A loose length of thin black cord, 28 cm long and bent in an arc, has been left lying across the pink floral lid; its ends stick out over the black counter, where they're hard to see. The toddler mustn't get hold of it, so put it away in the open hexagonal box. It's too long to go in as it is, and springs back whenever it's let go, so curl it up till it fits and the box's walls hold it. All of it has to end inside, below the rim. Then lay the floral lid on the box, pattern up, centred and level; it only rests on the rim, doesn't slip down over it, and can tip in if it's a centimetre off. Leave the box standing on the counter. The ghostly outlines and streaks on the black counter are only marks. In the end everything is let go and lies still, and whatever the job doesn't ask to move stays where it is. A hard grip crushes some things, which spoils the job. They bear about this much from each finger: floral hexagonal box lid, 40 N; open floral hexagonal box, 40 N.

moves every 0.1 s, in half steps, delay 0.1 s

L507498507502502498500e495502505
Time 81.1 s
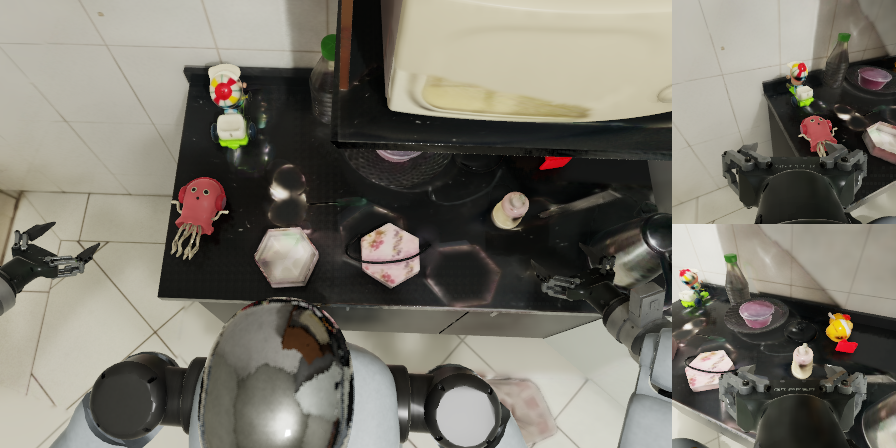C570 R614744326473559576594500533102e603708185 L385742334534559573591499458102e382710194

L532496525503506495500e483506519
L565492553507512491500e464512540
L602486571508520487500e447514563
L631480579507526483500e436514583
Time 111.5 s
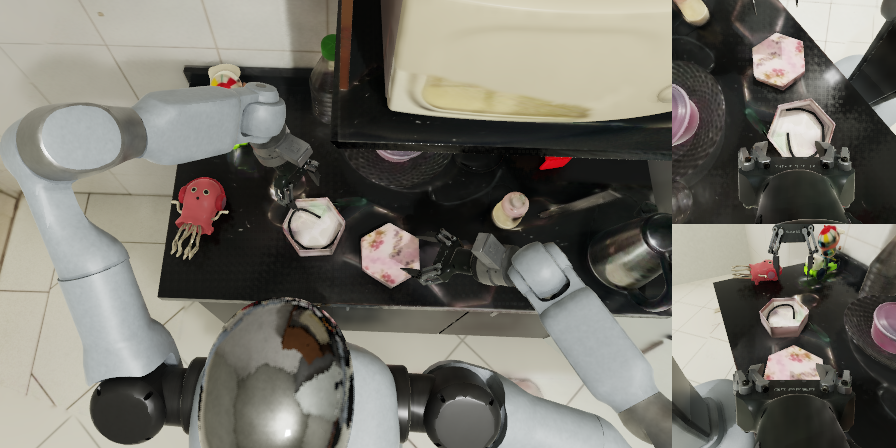C570 R549769331435567535547500588078e633702227 L494770363526595486440505420083e420642326

R505490495 L503492504
R497496496
R497498496
R497500496
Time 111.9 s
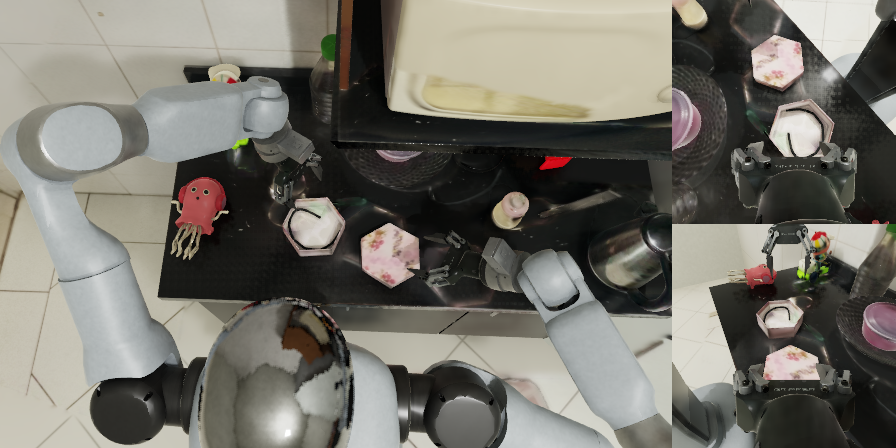C570 R550768331435567536549500587078e631705221 L494769363526595486439505421086e421642326

R497500496
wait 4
L506506497498502502500e505508507
L525520492498510502500e512528523
L552536486496518503500e518556540
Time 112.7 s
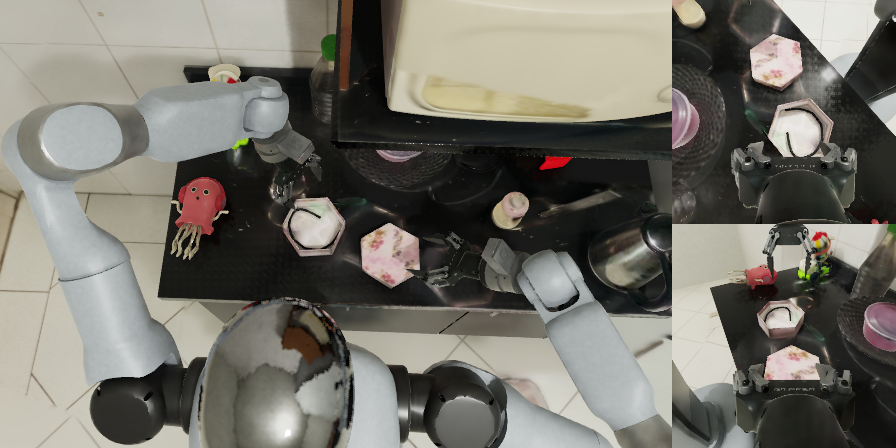C570 R550768330435567536549500587078e630705221 L495771363525596485437504422086e422646329

L575548476494522501500e526584553
L593554474494522499500e529606556
L605554472493518497500e532624554
L611552471493514493500e533634544
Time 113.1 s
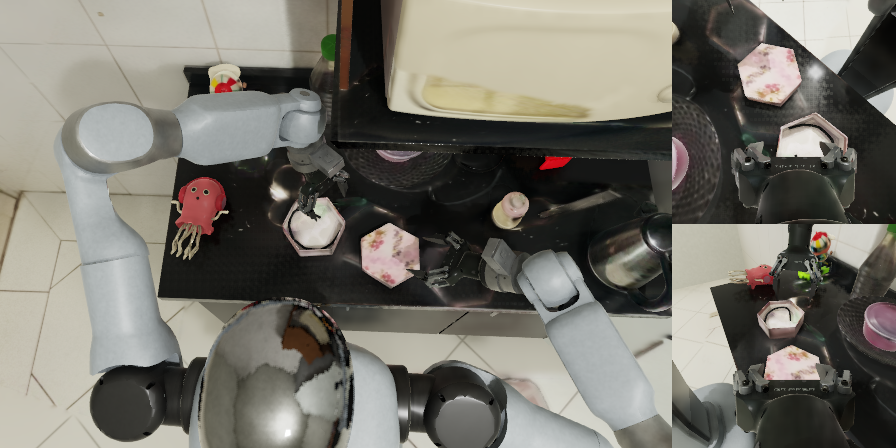C570 R550768330435567536549500587078e630705221 L512782357521595477425500433086e426665338

L603548472491508491500e531636532
L589542476491502491500e527630520
L574534481491496491500e524614509
L556524485491494493500e518586501
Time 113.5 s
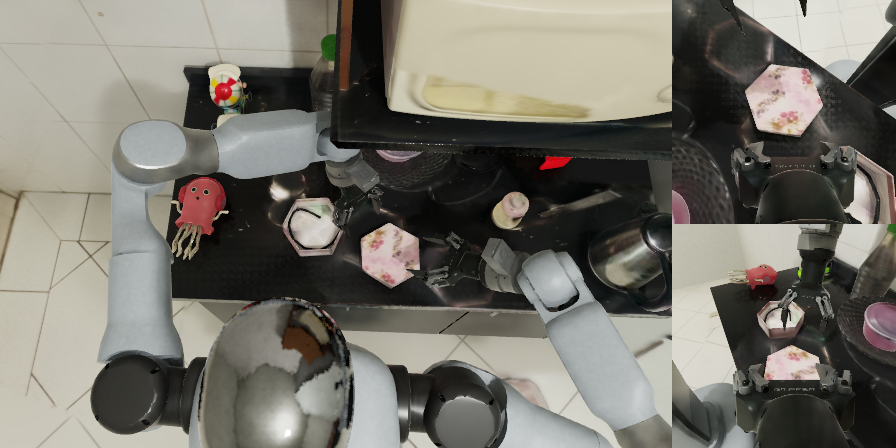C570 R550768330435567536549500587078e630705221 L529792352525593471423501436086e432689343

L533514493493496497500e514552498
L518504497e508522499
L506498501
L504498499
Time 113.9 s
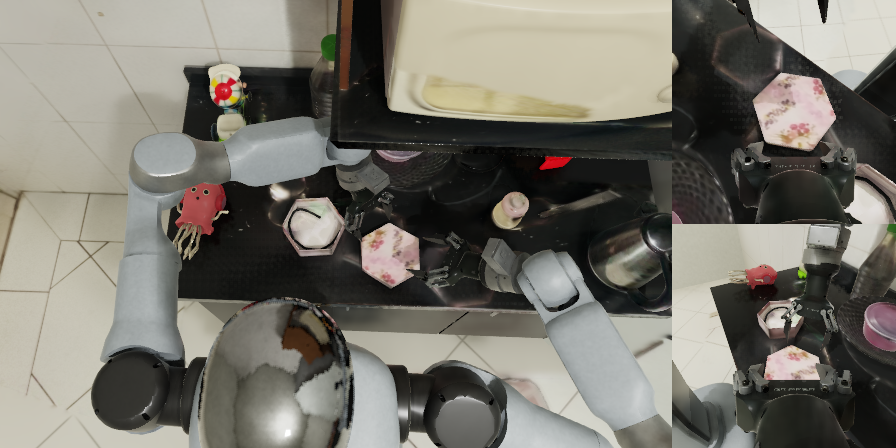C570 R550768330435567536549500587078e630705221 L533794351526591469424500435086e434698343

hold
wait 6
L500504500507506505506
L502510500514512510506
L504512497520518513513
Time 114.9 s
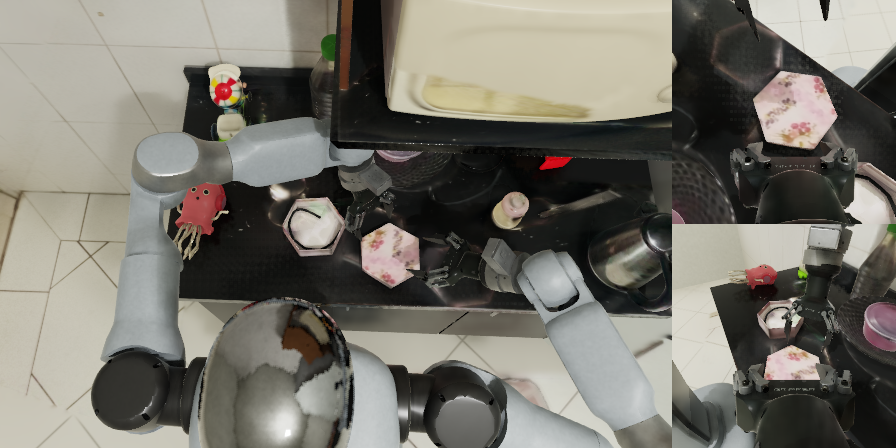C570 R550768330435567536549500587078e630705221 L534795351522594473422500438091e437696343

L500514498523522517510e555448502
L502520498516516514508e549458501
L500524500514510510500
L493520505507504505500
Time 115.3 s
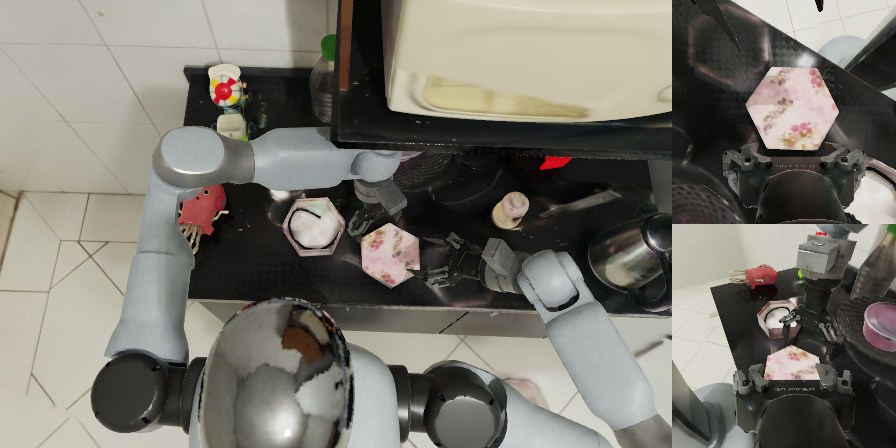C570 R550768330435567536549500587078e630705221 L534799351510598483415500447101e445690344

L498516500505504503500
L498520502507504503500
L500516498504502501494
L498506498502502502494
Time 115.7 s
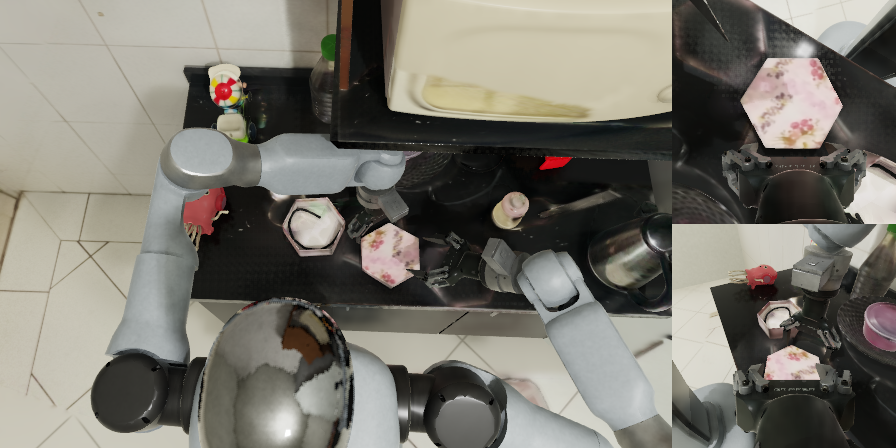C570 R550768330435567536549500587078e630705221 L534802351508599486414500449100e448691343

L498502500500500500489
L500500500500500500489
L498500500500500500489
L498500500500500500489
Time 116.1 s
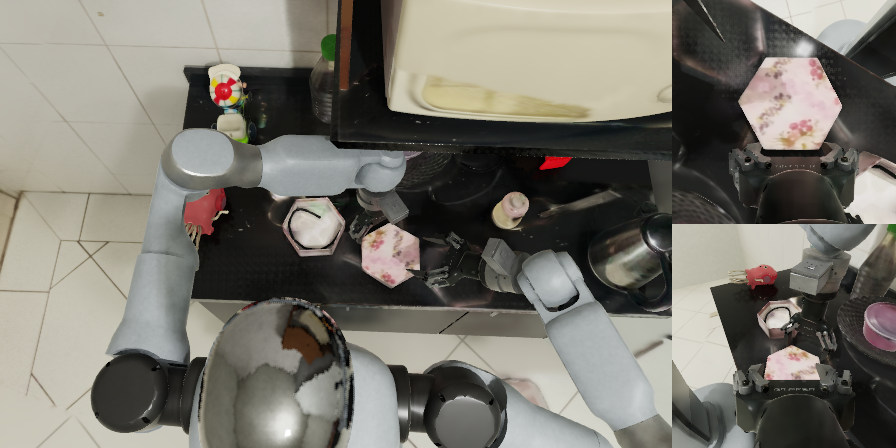C570 R550768330435567536549500587078e630705221 L534802351508599487414500449090e448691343

L498500500500500500494
L498500500500500500494
L496488501500500500494
L496474501500500500504
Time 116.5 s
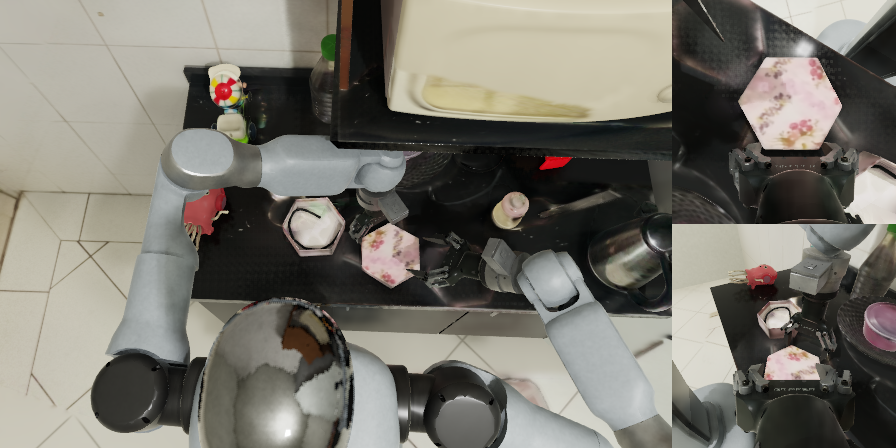C570 R550768330435567536549500587078e630705221 L534801351508599486414500449089e447689343

L486452502
L478438501500500500504
L474444502
L500500500500500500504
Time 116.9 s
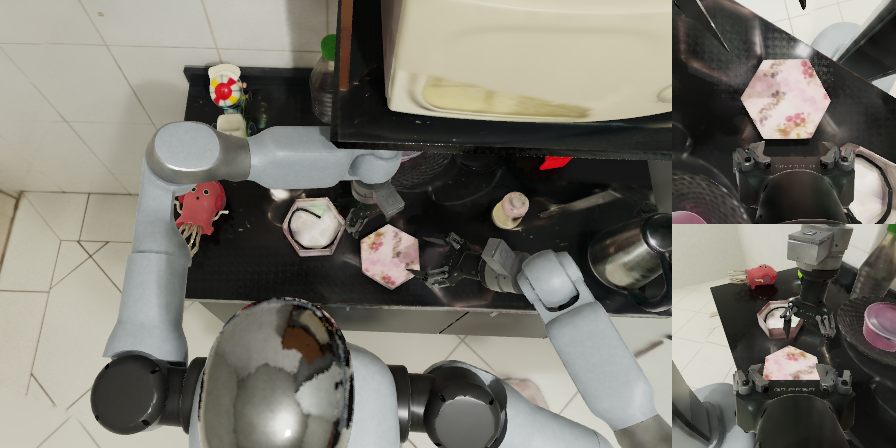C570 R550768330435567536549500587078e630705221 L530791352508599487414500449081e443685343

L500500500
L498494498
L499488504
hold
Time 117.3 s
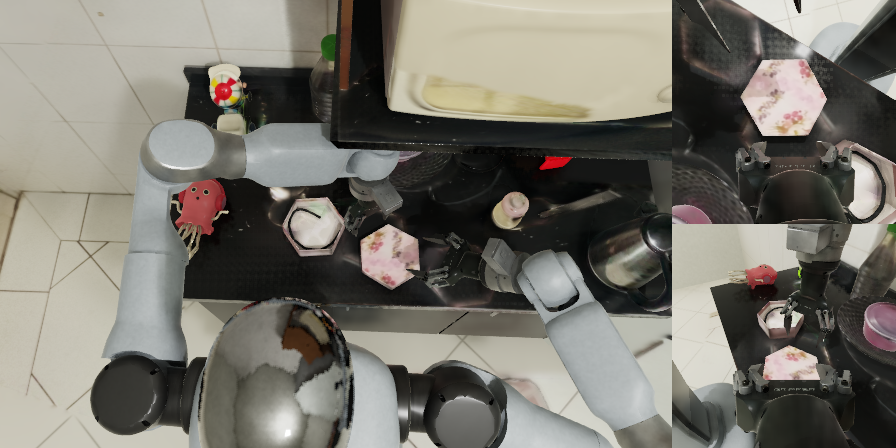C570 R550768330435567536549500587078e630705221 L530791352508599487414500448078e442684343

hold
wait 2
L507506495500500500515
L513512490500498500515
L519516489500498498510
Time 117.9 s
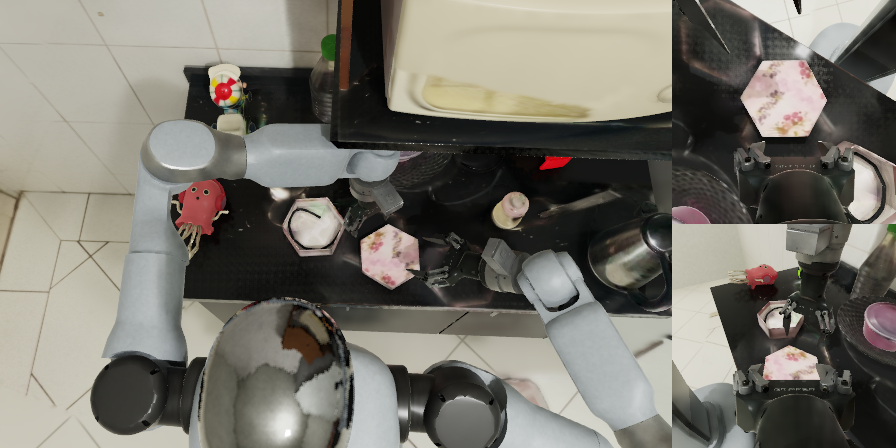C570 R550768330435567536549500587078e630705221 L531792351508599487415500448089e443684343

L511510494
L508510499502498500510
L510514498502498500510
L509518495500500500508
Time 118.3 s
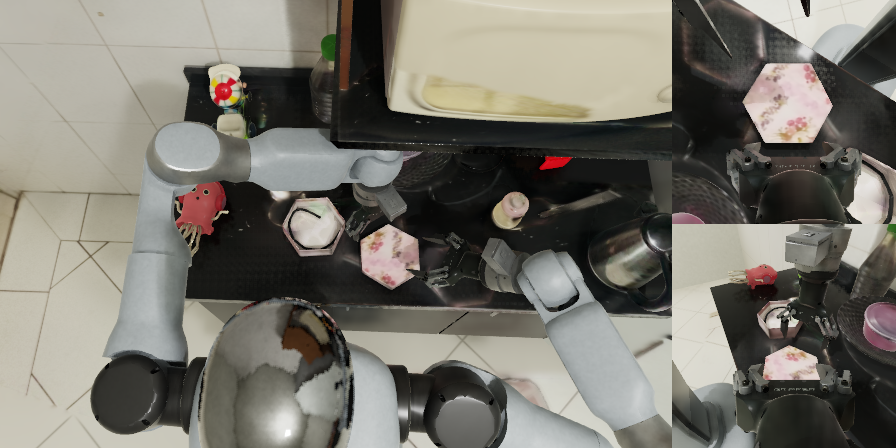C570 R550768330435567536549500587078e630705221 L533794350509599487415501447099e444686343

L506516497
L504510499
L504510501
L502512502
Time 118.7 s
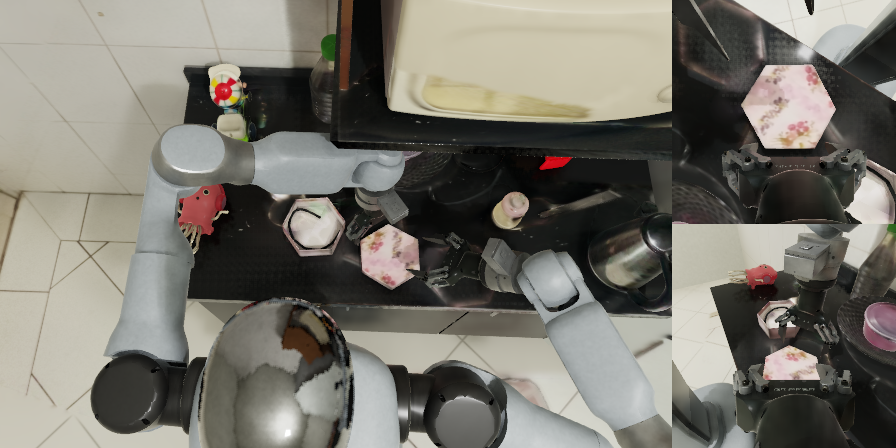C570 R550768330435567536549500587078e630705221 L533797349509599487415500447101e445688344

L502512502
L500512502
L502510502
L500510500
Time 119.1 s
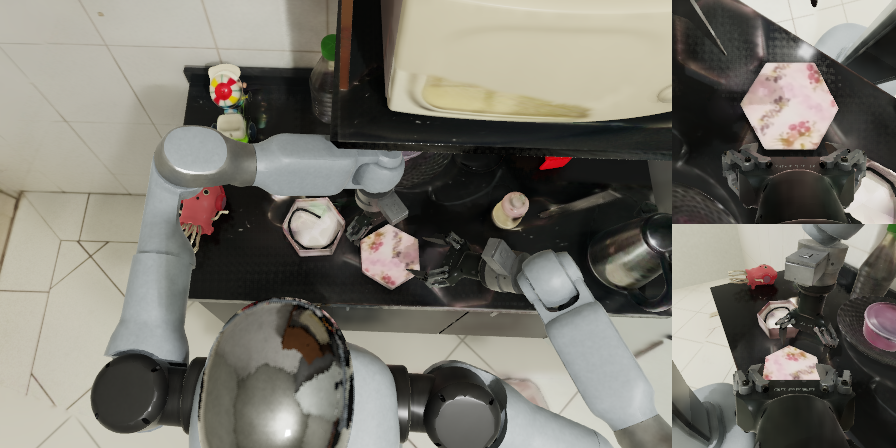C570 R550768330435567536549500587078e630705221 L533799349509599487415500447101e446689344

L502510502
L502510502
L502510502
L500510500
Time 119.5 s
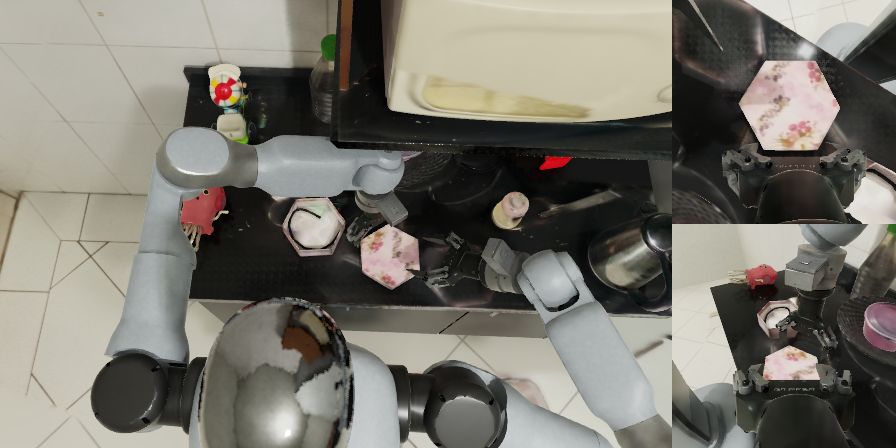C570 R550768330435567536549500587078e630705221 L534801349509599487415500447101e446690344

L500510500
L502510502
L502510502
L502506502
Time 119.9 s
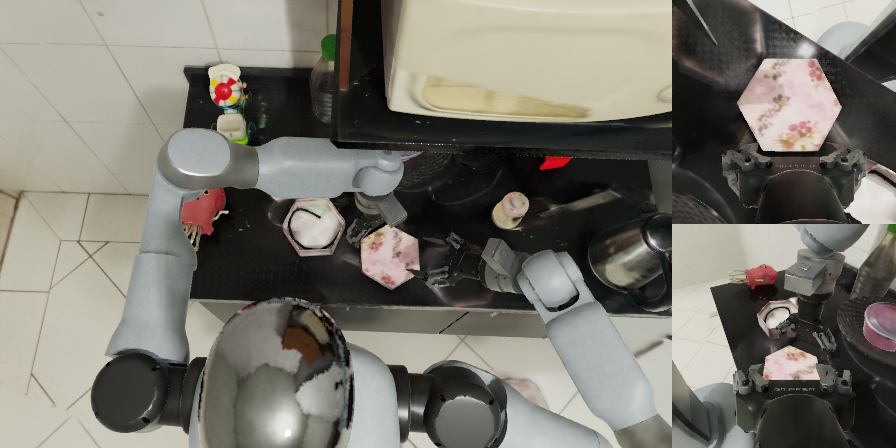C570 R550768330435567536549500587078e630705221 L533803349509599487415500447101e446691343

hold
L502500502500500500493
L500500500500500500493
L500500500500500500486
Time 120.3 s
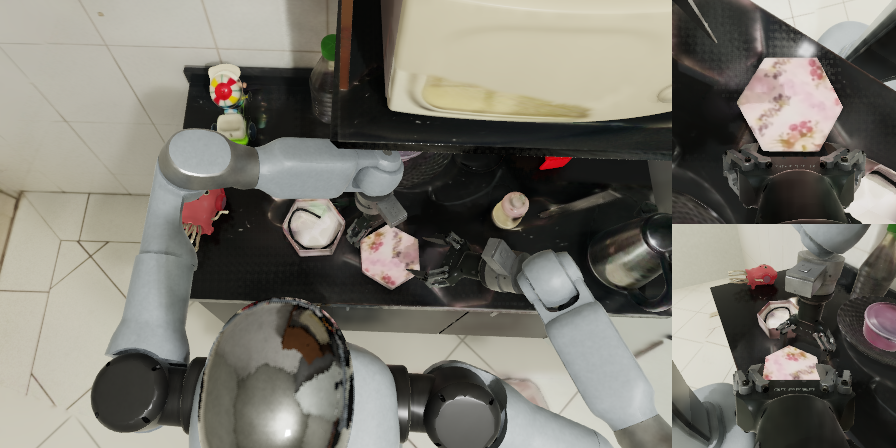C570 R550768330435567536549500587078e630705221 L533803349509599487415500447096e447691343

L500500500500500500486
L500500500500500500486
L500500500500500500486
L500500500500500500493
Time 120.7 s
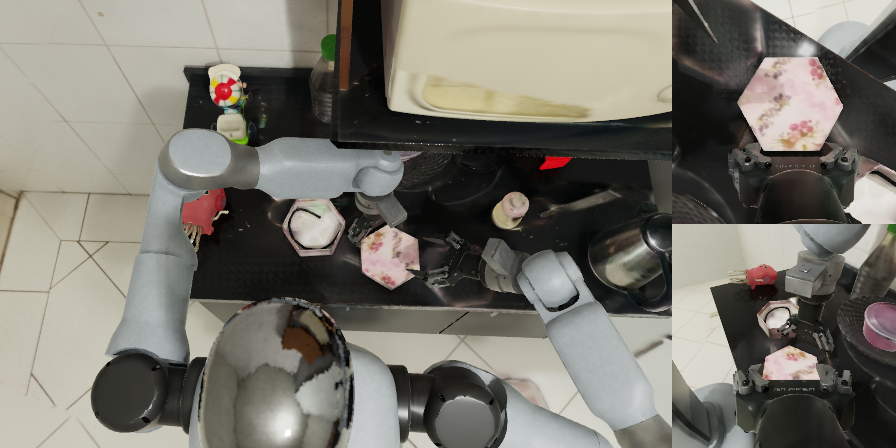C570 R550768330435567536549500587078e630705221 L534803349509599487415500447091e447691343

L500500500500500500493
L500500500500500500493
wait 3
L500498500
L500496500
L500492500
L500490500
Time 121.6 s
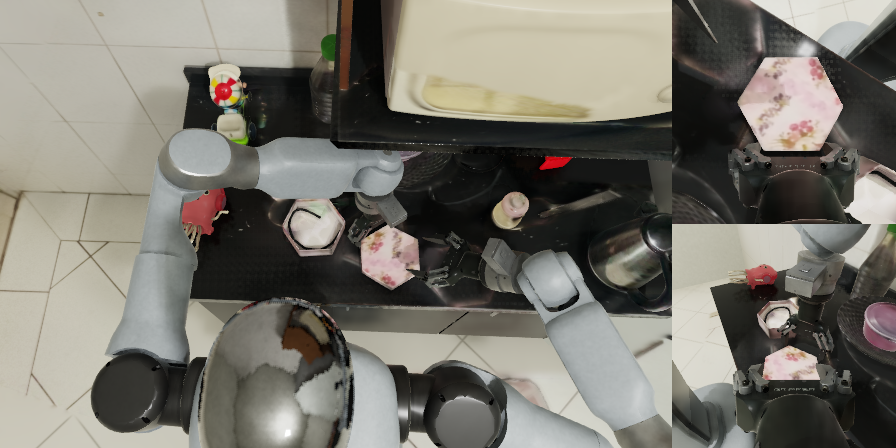C570 R550768330435567536549500587078e630705221 L533803349509599487415500447091e447691343

L500488500
L500486500
L500490502
L500494502
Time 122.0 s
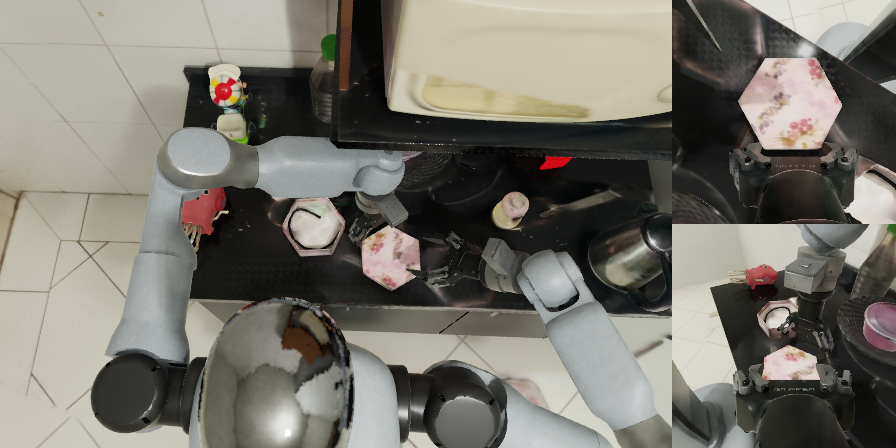C570 R550768330435567536549500587078e630705221 L534801349509599487415500447086e447690343

L498498502500498500486
L498498502500498500493
L498498502500500500486
L498498502500500500493
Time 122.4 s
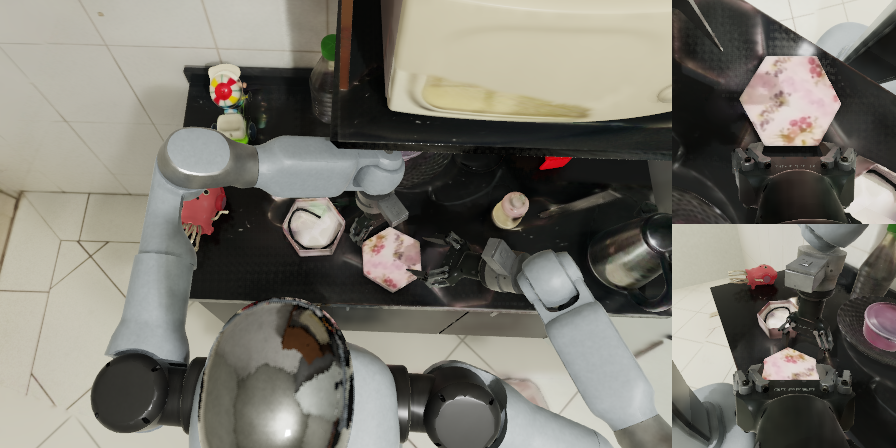C570 R550768330435567536549500587078e631705221 L534801349509599487415500447085e447690343

R502506502500496498506 L500498502500500500504
R505514503500494498506 L500498502
R509522507500490498515 L500496502500500500517
R513528506500486498511 L500496500500500500515
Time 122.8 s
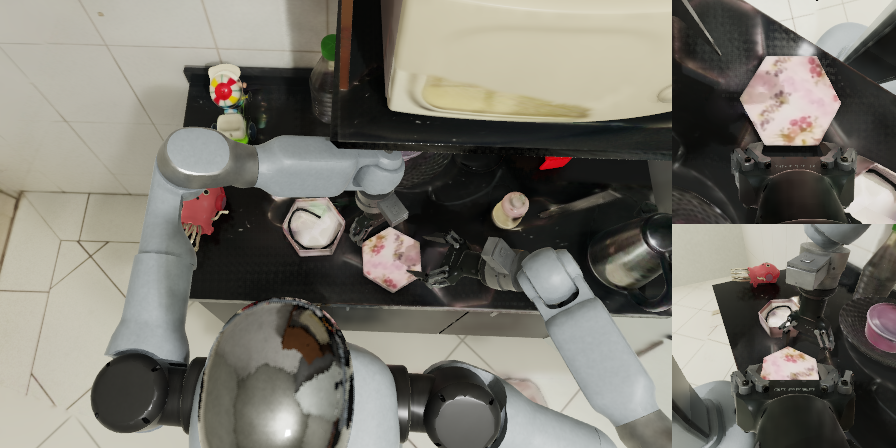C570 R550770331434567533544500590087e632703224 L534800349509599487415500447091e446690344

R515530508497486496515 L496490501500494498510
R517530507497488496509 L492486499498490498500
R515528508499486496506 L490482498493482495500
R515530506497486496500 L487482492491474493500
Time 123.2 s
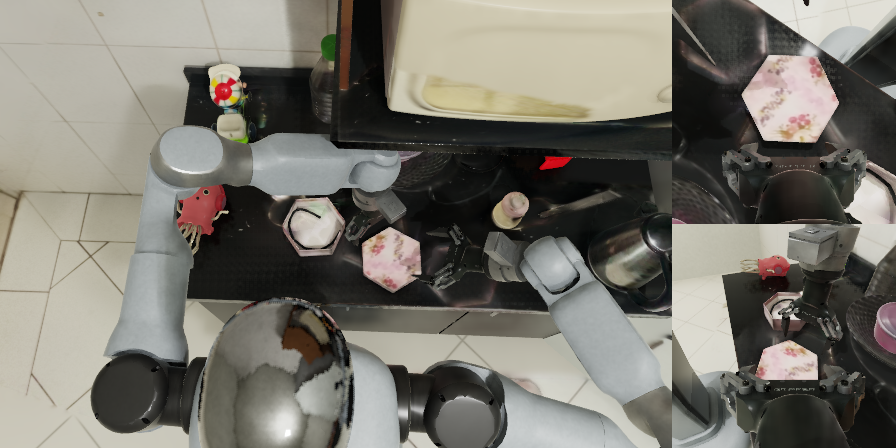C570 R552775332432569526535499594101e635699233 L532798349511598485420500440101e441690344

R515530508497486496500 L482486489491468491500
R515530508497486496500 L485490478488468490500
R515530506497486496500 L486494476488468488500e443500495
R515530506499486496500 L490496475490466487500e446494492
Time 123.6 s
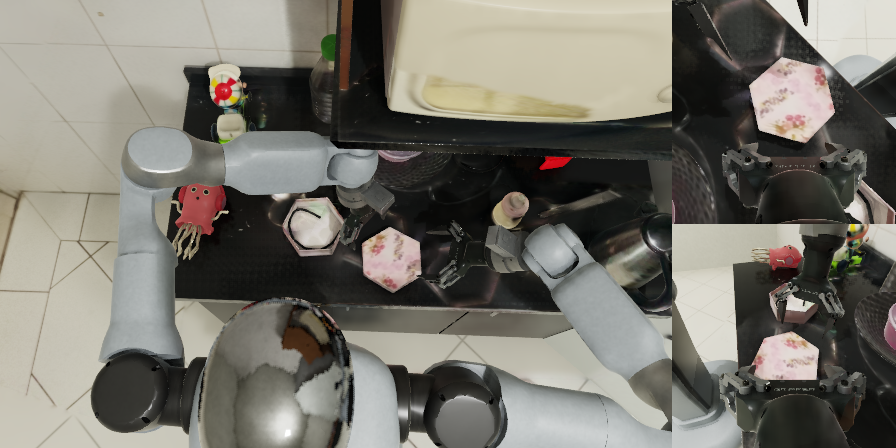C570 R554780333431570518524499597101e637694242 L529795347524595482438501422101e430691343

R511520504500494498500 L490500485495482495500
R511518504497494496500 L491502481495484495500
R509520505498490498500 L495502481495476491500e465496493
R509518505500492498500 L491504481495480493500e473482494
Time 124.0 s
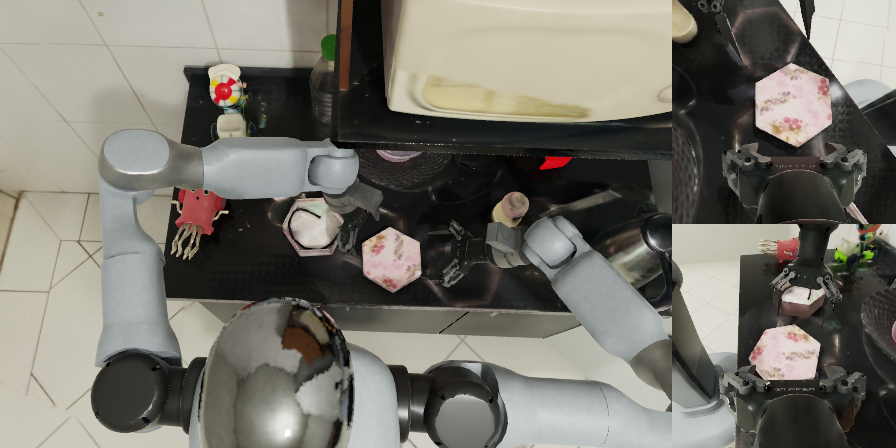C570 R556784334431571513518499598101e637691249 L528794344533593483453501412101e422691342

R510520502499492496500 L489502483497484494500
R509518505500492498500 L494502485497480492500
R511518506498492498500 L493504481495480493500e471498492
R509514503 L499500480495488495500e491476497
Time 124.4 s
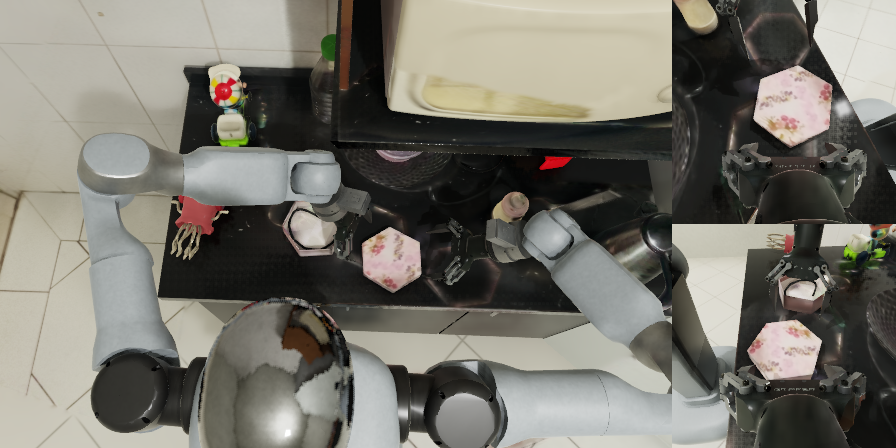C570 R557787335431572509512499599101e637688256 L527795342540591486466500406101e415691340

R507512503500494498500 L494500489499490496500
R506514501500494498500 L497502490499486496500
R509514503500494498500 L496504484497486494500e485490494
R507514503500494498500 L500500484497488494500e493476497
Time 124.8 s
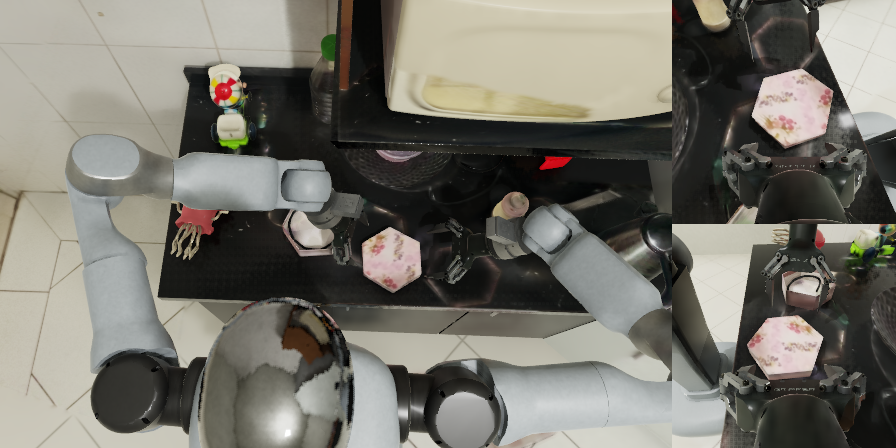C570 R558789336431573506508499600101e637687260 L527794340545589489475500403101e411689339

R507512503 L493502491499490496500
R506512501500496498500 L496504488499490496500
R504512501500494498500 L498504486497490496500e498482498
R504512501500494498500 L502502484497490494500e504470499
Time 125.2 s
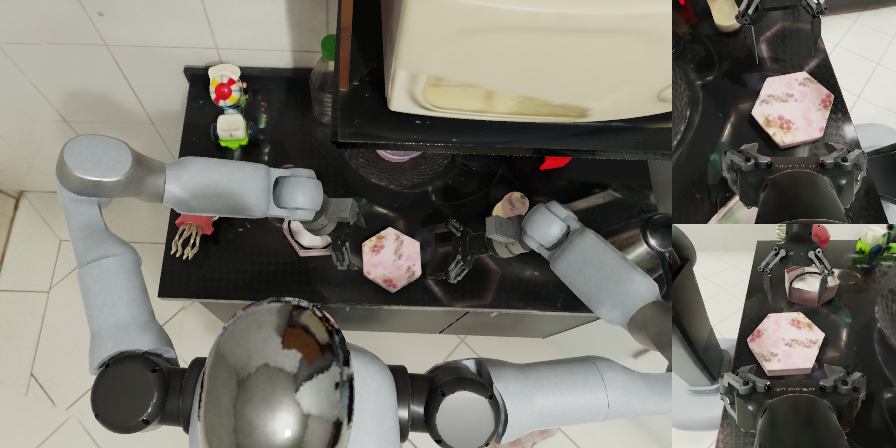C570 R559791336432573504504499600101e637686264 L526795339548587492484500401101e409687338

R504512501498494498500 L497502490501490496500
R504512501 L496504484499490496500
R502510502500496498500 L498504486497492496500e504480499
R502510502 L500502488497490496500e512468502
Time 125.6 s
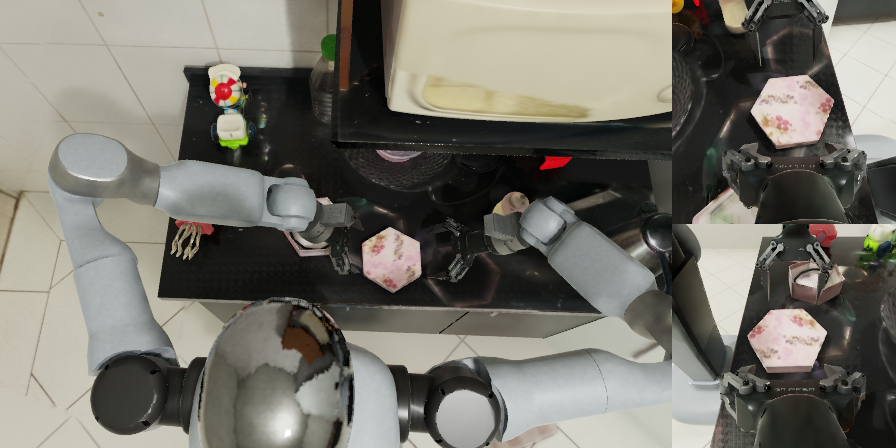C570 R559793336433574501501500600101e636685268 L526795337552585495492500400101e408684337

R502510502500496500500 L499502492502490498500
R504512499500494498500 L498506484499490496500
R504510499 L498504484497492496500
R502504500 L498502490e510480502
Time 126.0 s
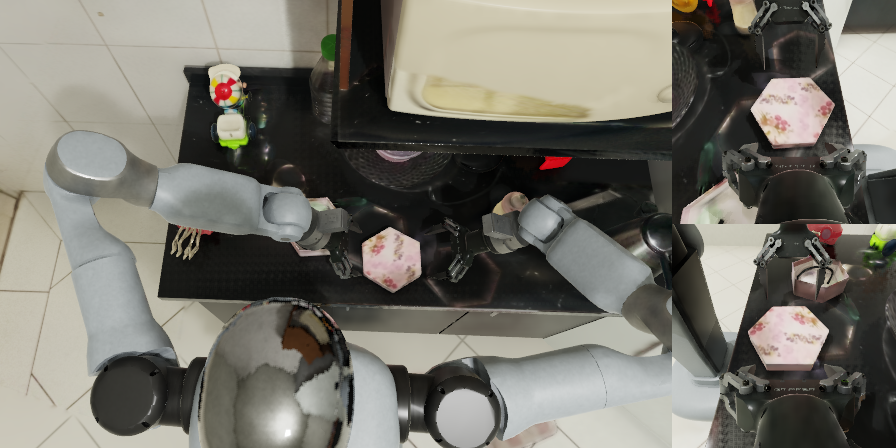C570 R559795336433574499498500600101e635685270 L525795336554584500499500400101e408682337

L501500496e517476504
hold
L499504496
hold
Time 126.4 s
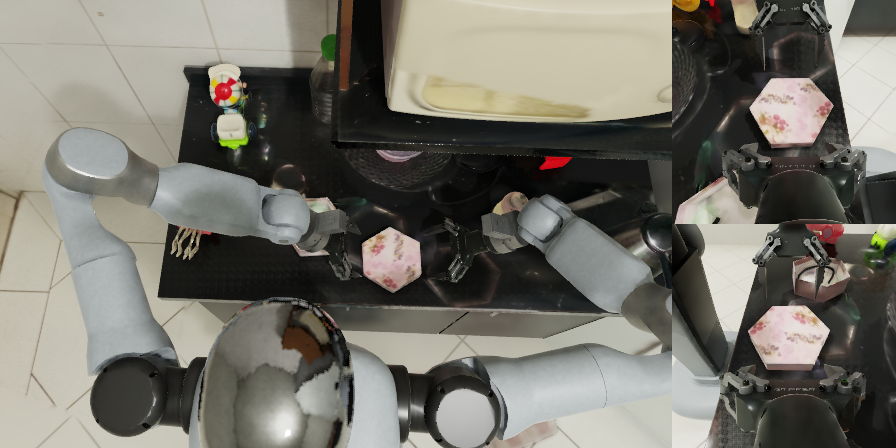C570 R559795336433574499498500600101e635685270 L525795336555584500500500400101e409680337

hold
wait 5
R498506500 L502504502
R496510501 L504510501
R494512501 L502512502
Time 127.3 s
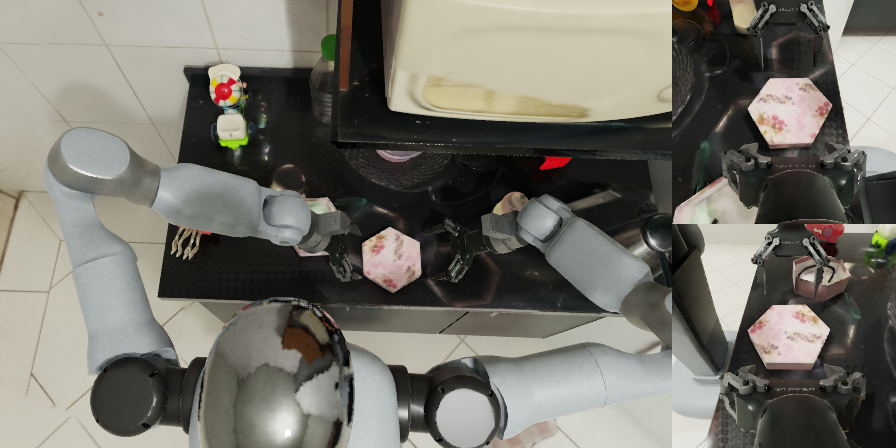C570 R559796336433575498498500600101e635685271 L526796336555584499499500400101e410680338

R494510501 L502512502e519488505
R498506500 L502508502e521482505
R498504500 L501506504
R496506501 L501508504
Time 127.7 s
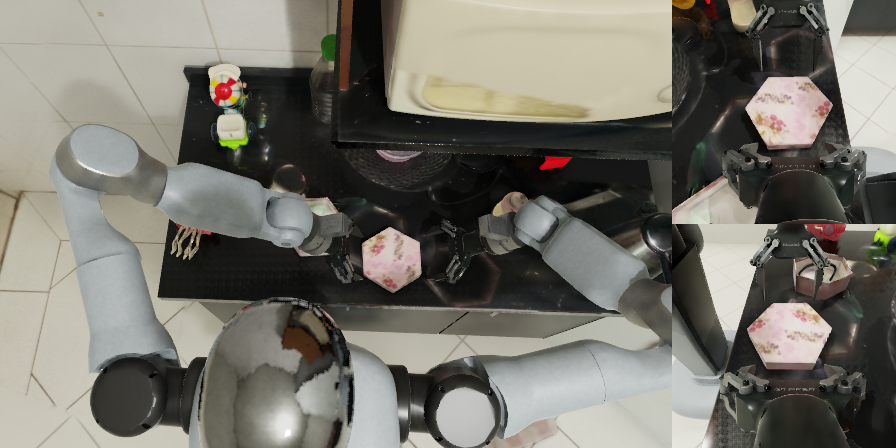C570 R558797336434575498498500600101e635685273 L527797335555584499499500400101e413679338

R492508501 L505508503
R492508501 L504510501
R494506501 L504510501
R496506501 L502508502e515494504
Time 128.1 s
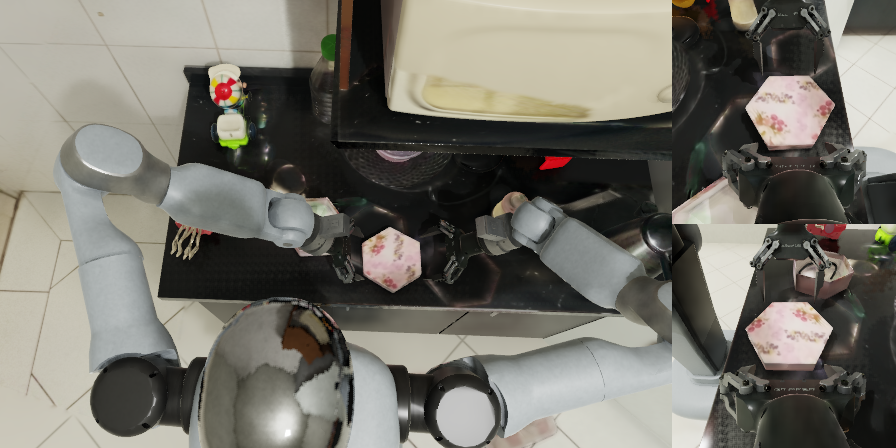C570 R557799336434575498498500600101e634685274 L528799335555584499499500400101e414679339

R494506501 L504508501e515492504
R492506501 L505506505
R492504501 L505506503
R492504499 L504506501
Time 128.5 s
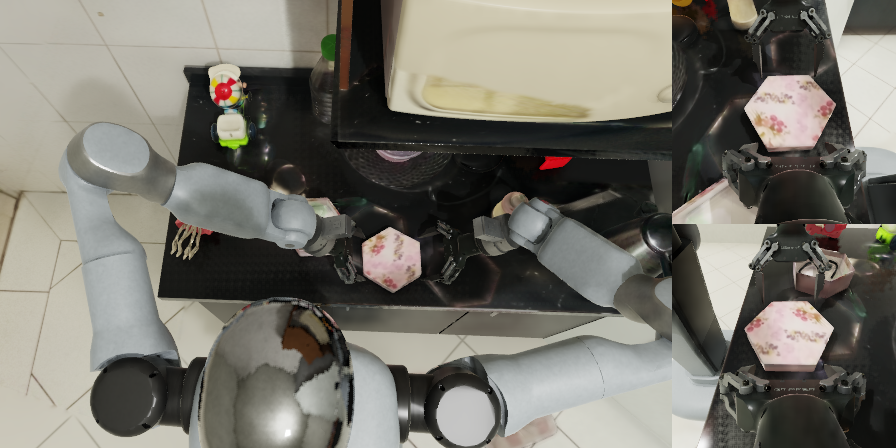C570 R556800336434575498498500600101e634685275 L528800336555584499499500400101e416679340

R494502501500500502483 L502504502500498500479
R496500499500498502483 L500502502500498500479
R498500500500500500487 L500502500500500500485
L502500500500500500495
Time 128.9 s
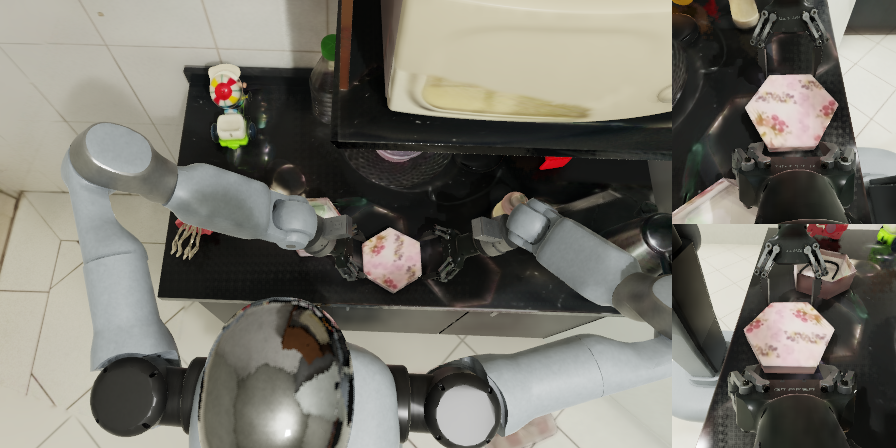C570 R556800336433574498497500600087e634685276 L529801336554584500500500400085e417679340

hold
hold
R498498500500500500507 L500500500500500500506
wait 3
R498498500500500500505 L500500500500500500504
hold
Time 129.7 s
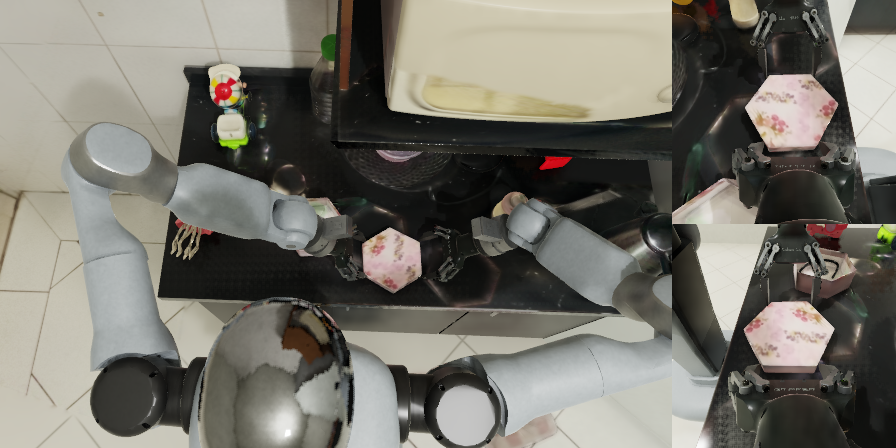C570 R556801336434575498497500600087e634685276 L529801336554584500500500400085e417679340

R498494500 L500496500
R498490500 L500492500
R498486500 L500488500
R498486502 L502484500
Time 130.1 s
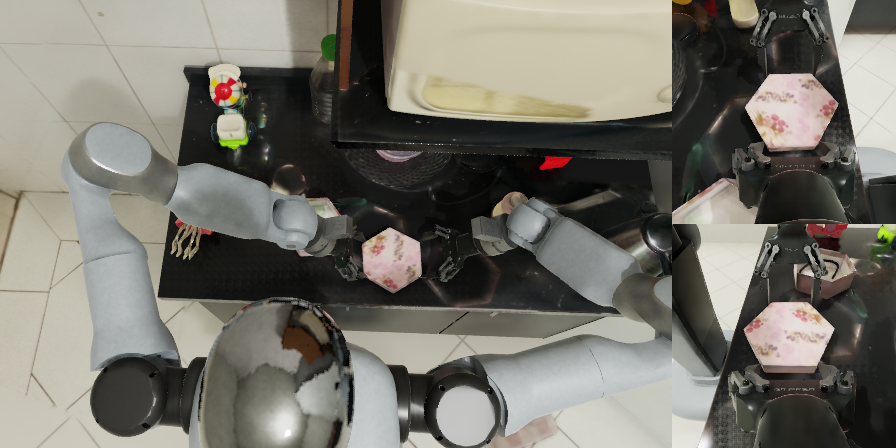C570 R556799336434575498497500600087e634685275 L529800336554584500500500400084e417679340

R498484502 L502482500
R498482502 L502480502
R498488502 L502486502
R498494502 L500492502
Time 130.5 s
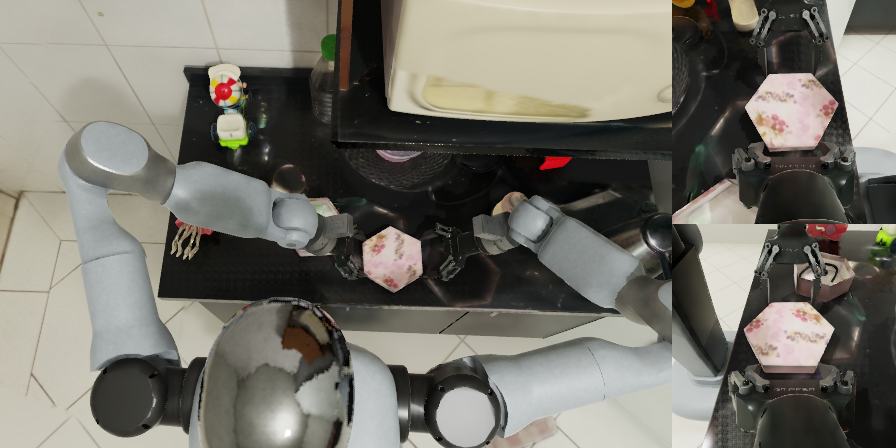C570 R556797336434575498497500600087e635685274 L529798336554584500500500400084e416677339

R498496502 L500494500
R498496502 L502494500
L502494500
L502496500
L502496500
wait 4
R498494500 L500492500
R498490500 L500488500
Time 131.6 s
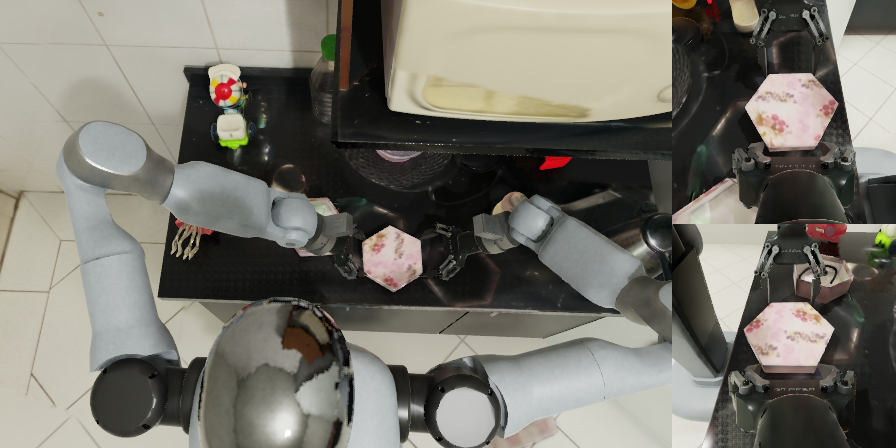C570 R556796336433575498497500600086e635685273 L528797336554584500500500400084e415676339

R496482501 L498482502
R494478501 L496476503500502498500
R488476504500504500500 L493474505500504498500
R486478502 L489476506e495470491
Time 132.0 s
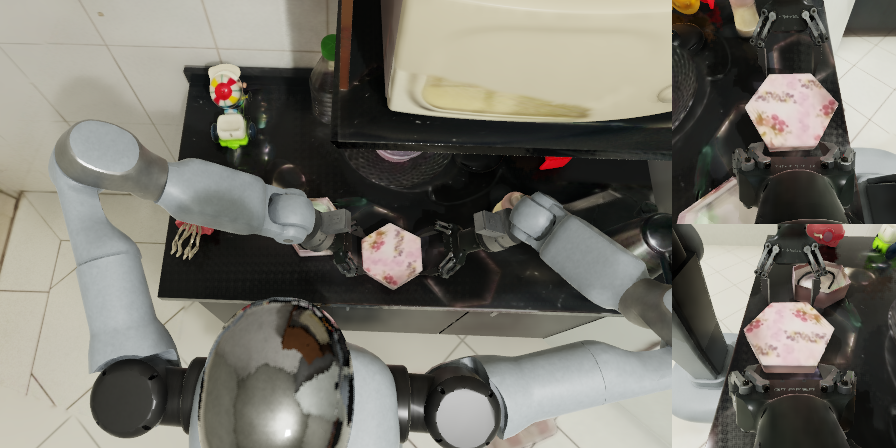C570 R555792336434575499499500600086e635684271 L527793337555584499499500400084e414673338

R484478502500504502500 L487478506500504500500e497468490
R482478503 L485480506500506500500
R478482503500504500500 L483484509500506500500
R477484506500506500500 L481488511500506500500
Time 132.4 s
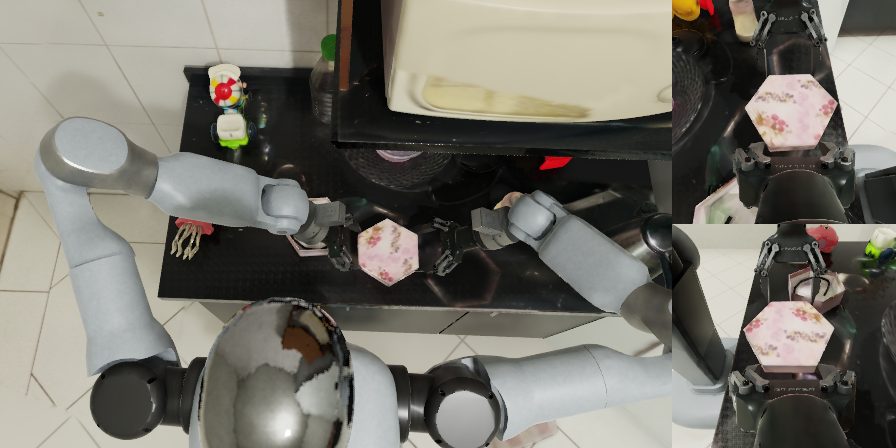C570 R552789337433575501501501600086e635684270 L524788338554584497495500400083e411668336

R475488506500506500500 L480492513
R473490508502506500500 L480494513500506500500
R473492506502506500500 L478496513500506500500
R471494506500506502500 L478496513500506500500
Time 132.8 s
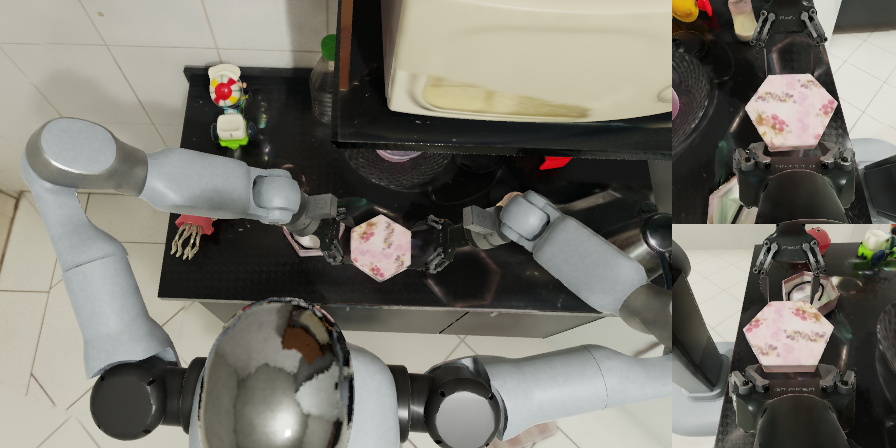C570 R547787339434575504507500600086e635684270 L520787341554584495491501400083e408666334

R471494506500506502500 L478498513500506500500
R471496506500506500500 L478500513500506498500
R470498505500506500500 L477500512498506498500
R470498505500506500500 L477500512498508500500
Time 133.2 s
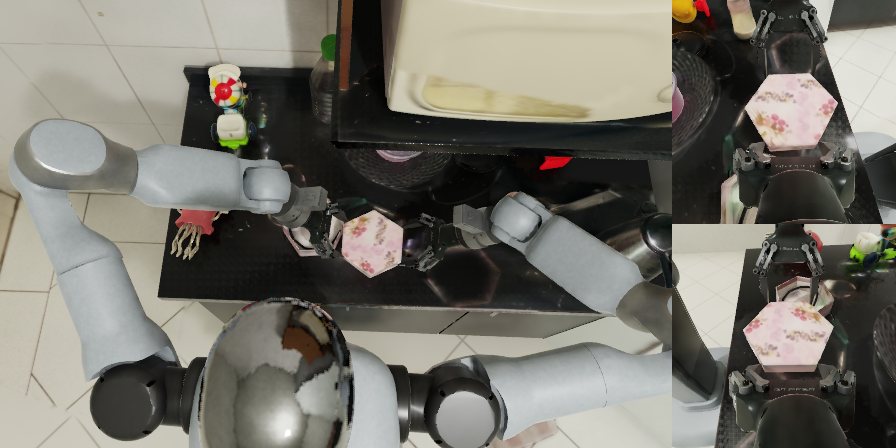C570 R542786340434575508512500599086e635683271 L515787344554584493486501401083e406665332

R470498505500504500500 L479500511500508500500
R471500506500504500500 L479500511500506500500
R470500505500506502500 L479500511498506498500
R470498505502506502500 L479500511498506498500
